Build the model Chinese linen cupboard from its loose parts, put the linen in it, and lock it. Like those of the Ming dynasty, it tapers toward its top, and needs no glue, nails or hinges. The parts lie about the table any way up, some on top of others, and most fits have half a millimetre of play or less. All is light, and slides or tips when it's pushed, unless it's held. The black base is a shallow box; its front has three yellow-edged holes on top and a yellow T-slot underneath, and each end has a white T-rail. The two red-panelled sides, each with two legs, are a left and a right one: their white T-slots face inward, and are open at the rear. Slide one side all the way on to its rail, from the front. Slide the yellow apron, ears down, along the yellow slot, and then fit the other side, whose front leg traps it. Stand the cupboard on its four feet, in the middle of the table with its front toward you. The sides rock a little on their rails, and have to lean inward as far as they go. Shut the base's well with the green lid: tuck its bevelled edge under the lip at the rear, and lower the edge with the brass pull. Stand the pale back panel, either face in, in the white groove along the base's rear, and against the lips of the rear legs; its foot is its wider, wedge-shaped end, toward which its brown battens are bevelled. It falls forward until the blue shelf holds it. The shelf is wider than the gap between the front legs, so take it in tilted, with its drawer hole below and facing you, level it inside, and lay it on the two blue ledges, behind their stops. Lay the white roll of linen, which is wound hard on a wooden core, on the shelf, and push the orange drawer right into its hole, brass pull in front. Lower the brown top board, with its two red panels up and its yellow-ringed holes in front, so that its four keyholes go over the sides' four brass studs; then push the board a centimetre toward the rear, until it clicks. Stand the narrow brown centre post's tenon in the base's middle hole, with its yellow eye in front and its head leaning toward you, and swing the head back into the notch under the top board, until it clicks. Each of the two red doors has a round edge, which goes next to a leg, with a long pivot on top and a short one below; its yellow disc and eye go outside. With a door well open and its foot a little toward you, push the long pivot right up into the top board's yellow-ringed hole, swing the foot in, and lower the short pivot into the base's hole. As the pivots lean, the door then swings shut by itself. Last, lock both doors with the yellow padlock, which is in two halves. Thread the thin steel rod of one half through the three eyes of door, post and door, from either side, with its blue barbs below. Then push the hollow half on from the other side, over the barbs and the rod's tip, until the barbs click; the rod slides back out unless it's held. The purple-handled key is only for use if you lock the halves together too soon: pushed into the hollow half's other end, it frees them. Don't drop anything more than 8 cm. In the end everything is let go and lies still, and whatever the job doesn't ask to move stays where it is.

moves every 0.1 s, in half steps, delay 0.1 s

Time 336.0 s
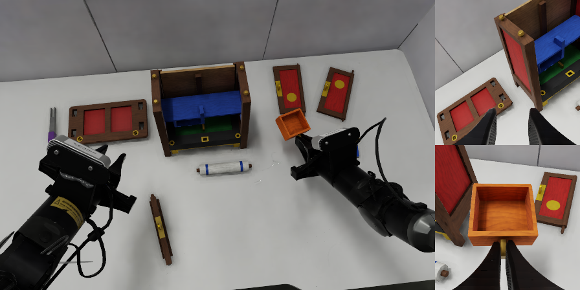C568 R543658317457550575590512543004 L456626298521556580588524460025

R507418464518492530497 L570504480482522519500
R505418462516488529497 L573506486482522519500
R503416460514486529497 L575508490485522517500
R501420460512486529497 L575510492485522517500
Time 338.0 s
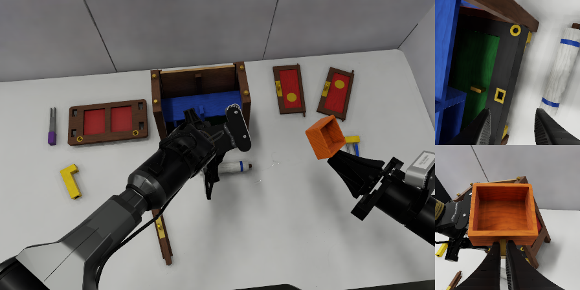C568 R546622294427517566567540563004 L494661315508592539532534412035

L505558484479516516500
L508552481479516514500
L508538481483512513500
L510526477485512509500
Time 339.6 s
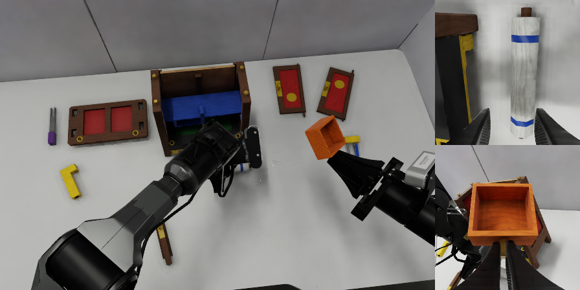C568 R546622294427517566567540563004 L498676310500598520510520402035

L501502486
L503500488
L503500492
L500500496
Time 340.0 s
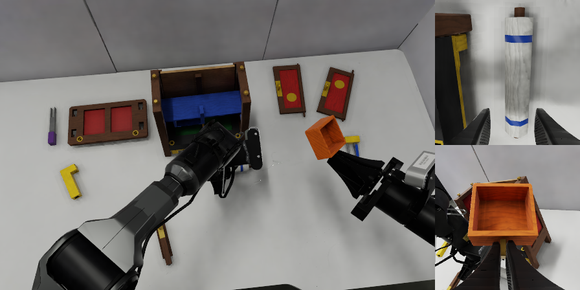C568 R546622294427517566567540563004 L499676309500598518510518402035

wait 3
L496516506502498500500
L493528509
L489536511
L489530511504498502500
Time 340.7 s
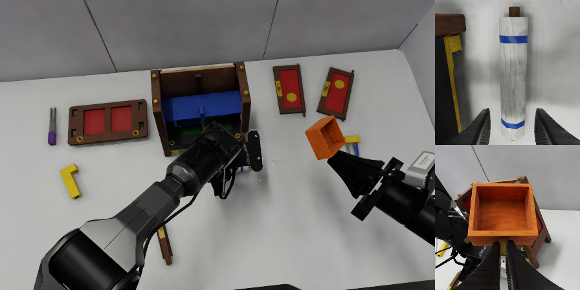C568 R546622294427517566567540563004 L499678308499599517509517402035

L491526511
L493522511
L495522512
L495520510
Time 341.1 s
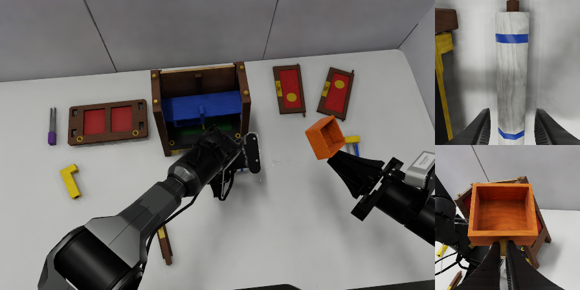C568 R546622294427517566567540563004 L498682308499599517510517402035

L495520508
L497520506502498500500
L499520506
L499516506
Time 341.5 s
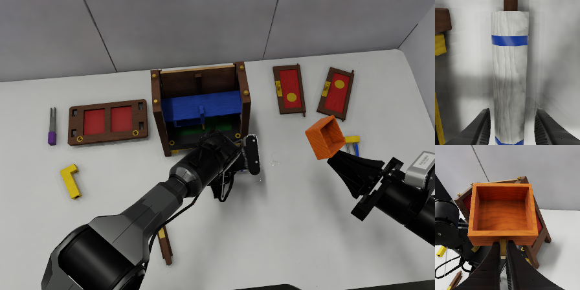C568 R546622294427517566567540563004 L498684308498599516510516402035

L499508508
L501502510
L501500510
L499500510
L499500508
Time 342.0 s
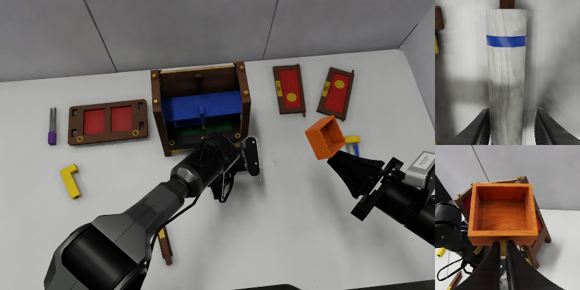C568 R546622294427517566567540563004 L498686308498599516510516402035

L499500506
hold
hold
hold
